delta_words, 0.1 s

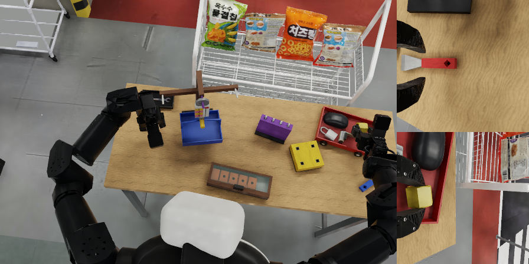R 680 1285 572, 23 66 71, 97 -12 -21, 36. L -156 1264 557, -3 99 13, -98 0 -22, 47. Camera 1328, 1 92 39, 100 -2 0

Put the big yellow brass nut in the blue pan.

R right 0 tipaway 0 close 36 L open 1
